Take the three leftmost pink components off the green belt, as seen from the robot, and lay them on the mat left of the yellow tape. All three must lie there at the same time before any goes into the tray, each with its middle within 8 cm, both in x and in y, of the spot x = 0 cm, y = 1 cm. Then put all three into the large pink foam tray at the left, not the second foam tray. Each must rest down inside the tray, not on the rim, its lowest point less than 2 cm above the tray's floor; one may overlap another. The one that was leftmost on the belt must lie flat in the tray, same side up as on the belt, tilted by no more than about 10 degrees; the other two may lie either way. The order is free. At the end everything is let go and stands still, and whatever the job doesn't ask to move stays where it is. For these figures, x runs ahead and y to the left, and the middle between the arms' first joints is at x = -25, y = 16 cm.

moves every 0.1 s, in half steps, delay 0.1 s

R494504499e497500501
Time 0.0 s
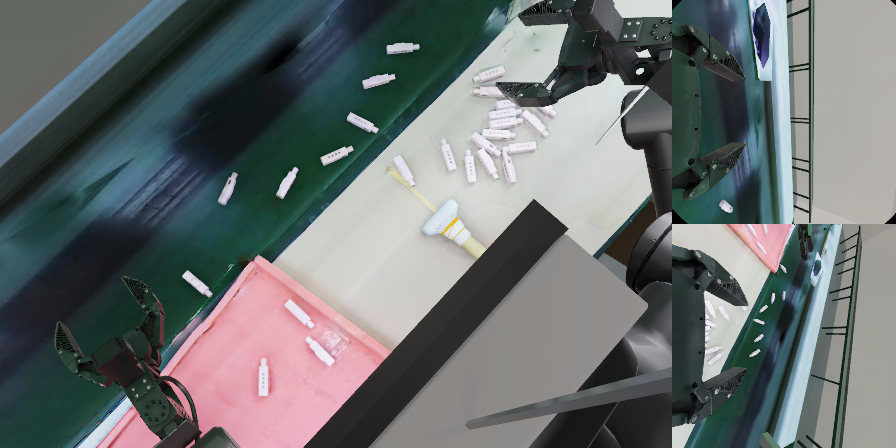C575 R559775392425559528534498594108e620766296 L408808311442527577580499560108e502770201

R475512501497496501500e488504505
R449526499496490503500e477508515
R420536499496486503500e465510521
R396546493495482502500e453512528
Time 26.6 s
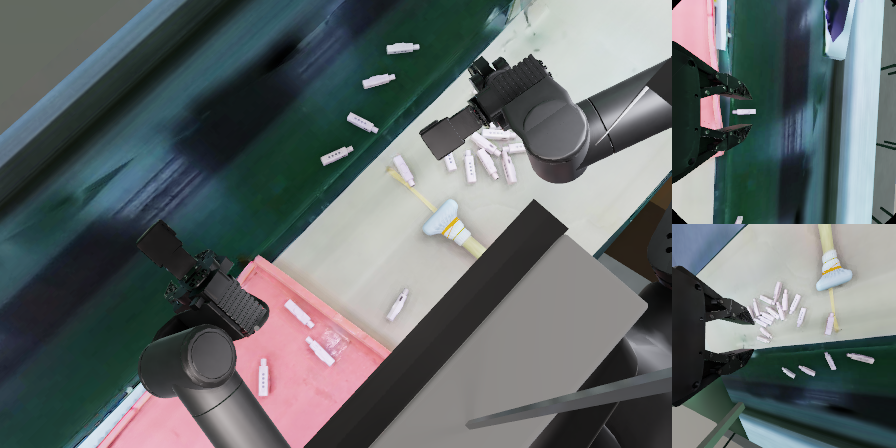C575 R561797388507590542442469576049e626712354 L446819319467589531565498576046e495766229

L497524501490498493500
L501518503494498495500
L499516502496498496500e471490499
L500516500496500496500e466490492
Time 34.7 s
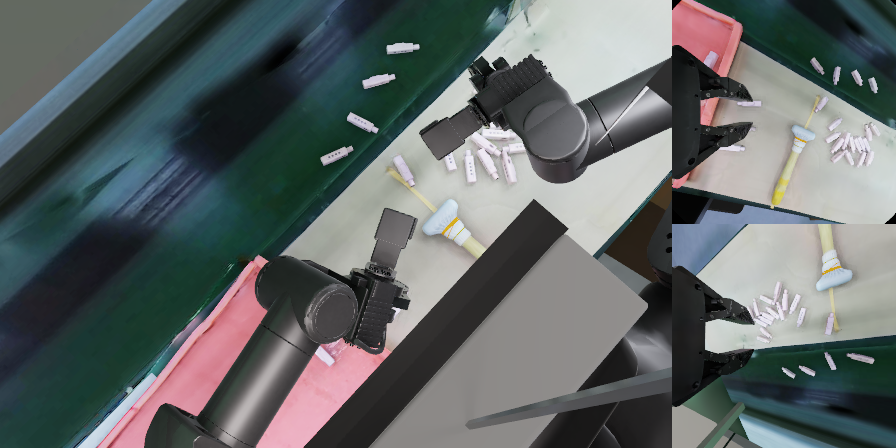C575 R561797388507590542442469576049e626712354 L519820316512594532594500467042e467745238

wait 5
L520514487494514504500e511500519
L548536461479536510500e535500551
L554538453475540510500e544500560
L529518477488522505500e524500532
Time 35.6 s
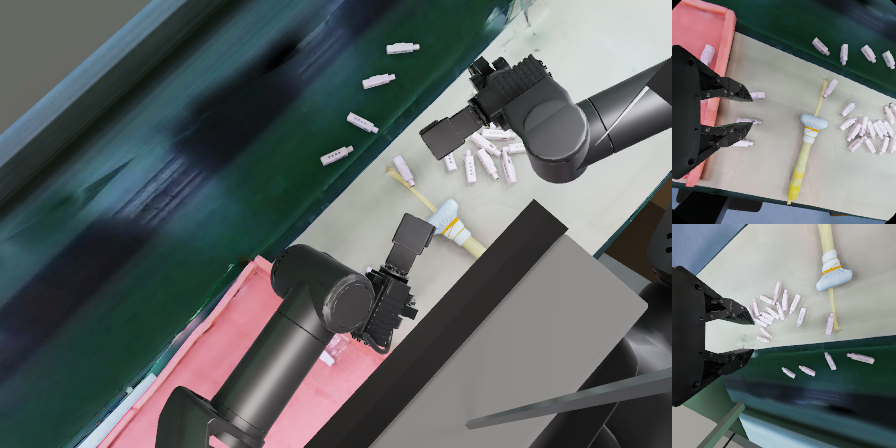C575 R561797388507590542442469576049e626712354 L526825309512597519586500450042e470745243

L504504496496504503500
hold
hold
hold
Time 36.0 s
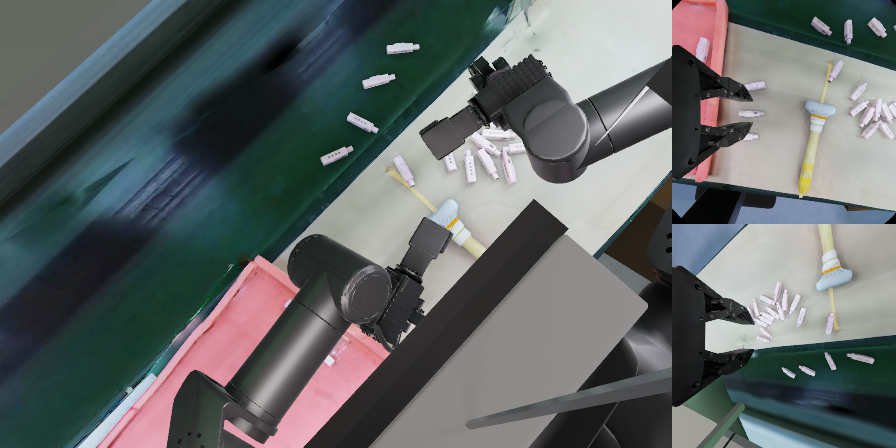C575 R561797388507590542442469576049e626712354 L526826309510598517586500448042e473745246

hold
L507510504501500498491
L513524506503498499491
L512528499500498500493
L509526495e489480513
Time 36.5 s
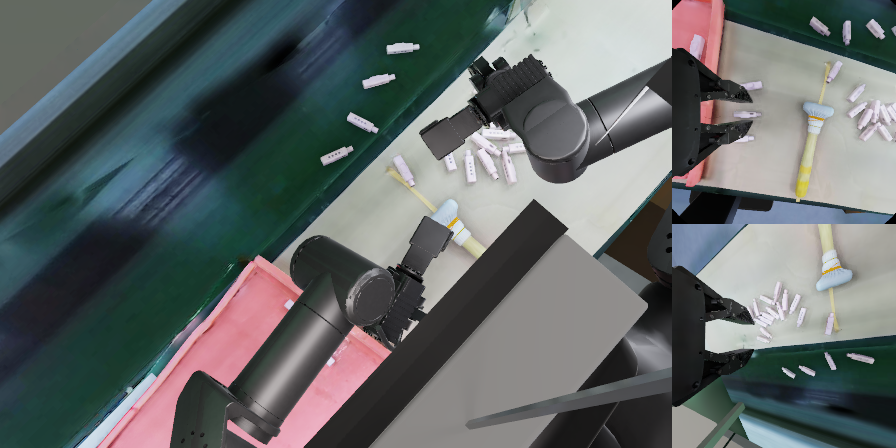C575 R561797388507590542442469576049e626712354 L527829310511598519586501449034e473745246

L503518499e483472516
L489510499
L496506498500500500467
L501502498500500500467
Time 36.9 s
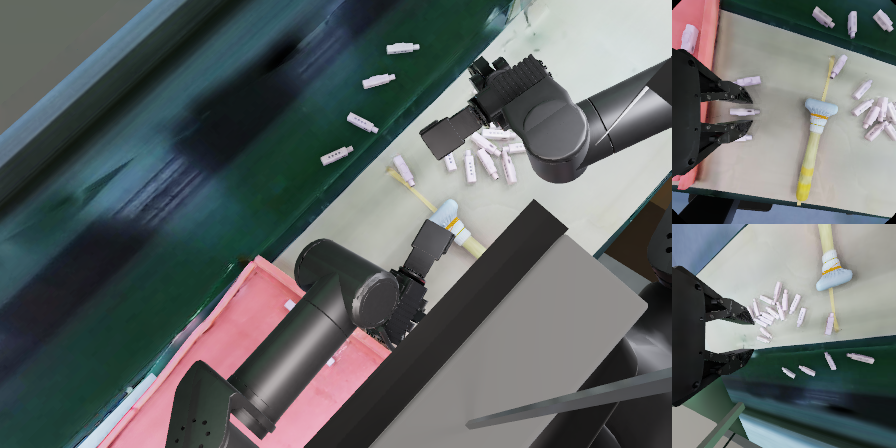C575 R561797388507590542442469576049e626712354 L528831310511598519586500449025e472743248

L499502497500500500476
L499502497500500500489
L499502497500500500489
L498500499500500500489
L498478499
L498456499
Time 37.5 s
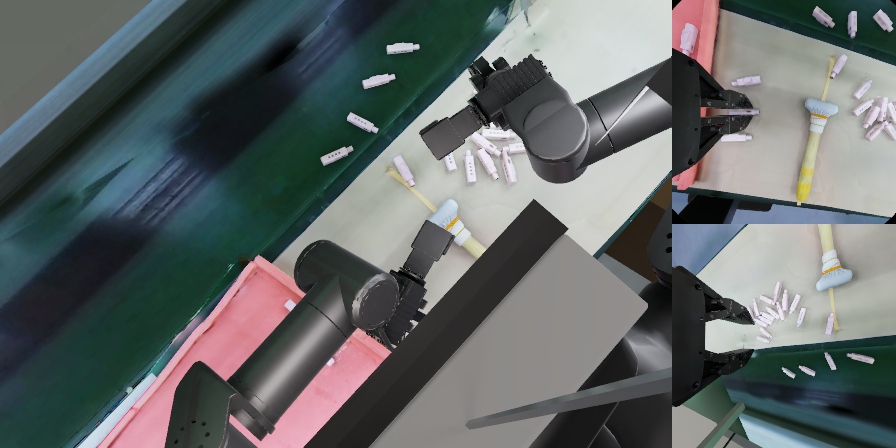C575 R561797388507590542442469576049e626712354 L528830309511598518586500449012e471742248

L497436505e479462516
L496428507e473450522
L489456508
L492486507
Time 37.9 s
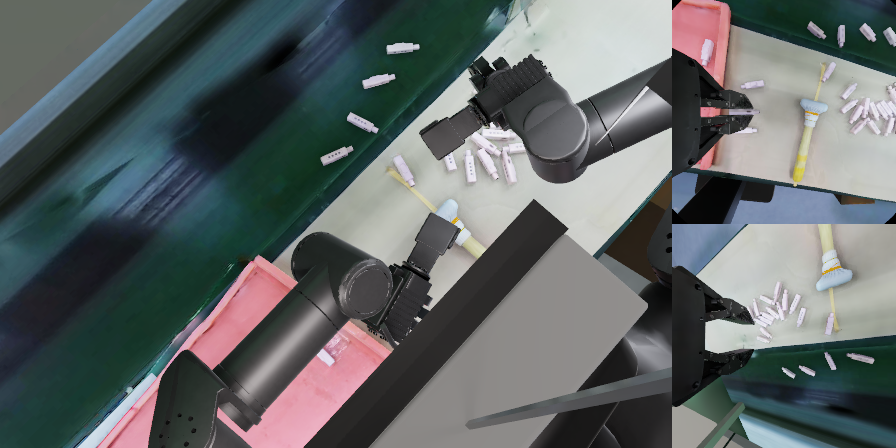C575 R561797388507590542442469576049e626712354 L528819309511598519586500449012e468737249

hold
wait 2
L486500478
L476500454
L469500440
